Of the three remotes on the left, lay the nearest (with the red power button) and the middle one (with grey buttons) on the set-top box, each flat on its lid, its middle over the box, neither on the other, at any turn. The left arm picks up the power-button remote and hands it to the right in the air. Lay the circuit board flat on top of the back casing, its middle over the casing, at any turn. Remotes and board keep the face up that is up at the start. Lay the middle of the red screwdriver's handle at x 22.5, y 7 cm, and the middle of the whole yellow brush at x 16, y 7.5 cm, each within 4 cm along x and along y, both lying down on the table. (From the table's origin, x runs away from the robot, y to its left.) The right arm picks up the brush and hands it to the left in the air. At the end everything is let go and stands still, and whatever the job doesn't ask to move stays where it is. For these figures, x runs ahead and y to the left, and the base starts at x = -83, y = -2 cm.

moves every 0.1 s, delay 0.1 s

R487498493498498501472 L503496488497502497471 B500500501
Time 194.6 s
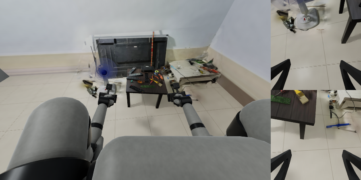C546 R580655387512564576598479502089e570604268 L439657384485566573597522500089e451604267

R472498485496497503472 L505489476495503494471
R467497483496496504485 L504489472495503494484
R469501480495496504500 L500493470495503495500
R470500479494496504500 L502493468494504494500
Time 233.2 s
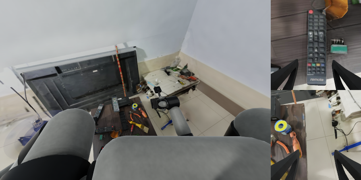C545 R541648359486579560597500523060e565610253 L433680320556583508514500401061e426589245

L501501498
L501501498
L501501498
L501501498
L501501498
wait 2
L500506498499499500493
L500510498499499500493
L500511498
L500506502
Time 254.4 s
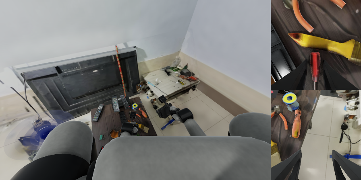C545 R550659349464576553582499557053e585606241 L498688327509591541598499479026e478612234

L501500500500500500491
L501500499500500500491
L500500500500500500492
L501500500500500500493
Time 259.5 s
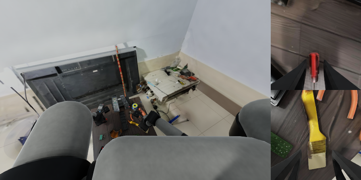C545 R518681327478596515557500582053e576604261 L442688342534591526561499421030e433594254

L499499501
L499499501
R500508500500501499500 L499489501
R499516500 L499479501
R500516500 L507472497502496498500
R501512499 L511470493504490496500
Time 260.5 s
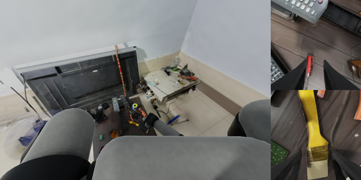C545 R517687328479596515557500582053e573605261 L447673341535586536571500430030e430593244

R501502500 L514493490502493496500
L511490492504491497500
L517488491504491495500
R502501500 L511495492501494496500
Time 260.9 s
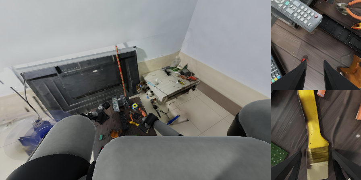C545 R517688328479596515557500582053e573605261 L452667339535582545578501438030e432596236

L506497493501495498500
L507493496503495498500
L509494495502495498500
L507497494501496498500
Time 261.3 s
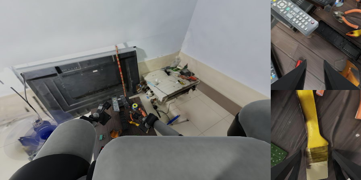C545 R518688328479597515557500582053e573605261 L456665338534580550582501443030e435598231

L505496495501496498500
L505495496502496498500
L506496496502496498500
L505497496501496498500
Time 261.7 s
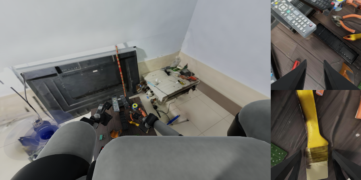C545 R518688328479597515557500582053e573605261 L458663337533578554585500447030e438599228

L502499496
L500500497
L500500497
L500500498
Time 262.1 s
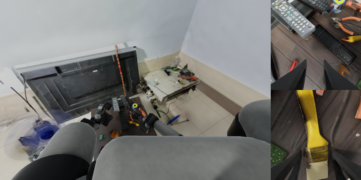C545 R518688328479597515557500582053e573605261 L459662337533577555586500449030e439600227

L500500498e497498500
L500501498
L500501498
hold
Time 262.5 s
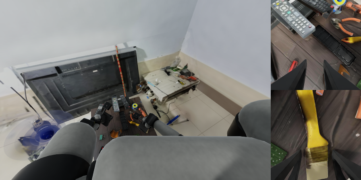C545 R518688328479597515557500582053e573605261 L459662337533576556587499450030e439600227

hold
hold
hold
hold
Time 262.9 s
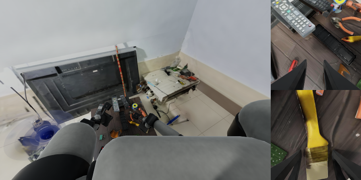C545 R518688328479597515557500582053e573605261 L459662336532577555587499450030e439599227

hold
R500500500500500499495
R500500499500500499495
R500499500500500500491
R499499500500500500491
R499499499500500500491
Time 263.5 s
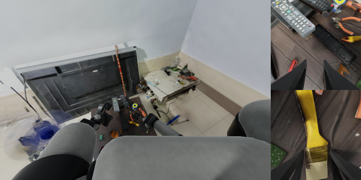C545 R518688328479597516557499582043e573605261 L459662336532577555587499450030e439599227

R499499500500500500491
R500499500500500500491
R500499500500500500491
R500500500500500500495
